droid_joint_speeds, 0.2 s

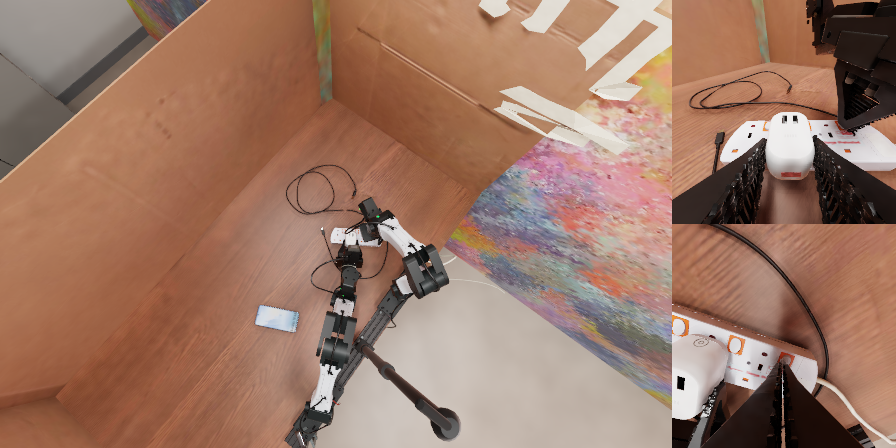R joints -24 85 44 -44 0 9, 224 -362 46, 10 -7 -99, -57 -82 0, 0. L joints -66 139 68 57 -11 -1, 264 -283 46, 55 -81 -23, -83 -56 -2, 44. Camera 137 -11 1314, 17 -23 -96, -79 -61 1

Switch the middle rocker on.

[0.23, 0.14, 0.18, -0.03, 0.03, 0.19, 1.00, 0.00, -0.01, -0.01, -0.01, -0.01, 0.03, 0.74]
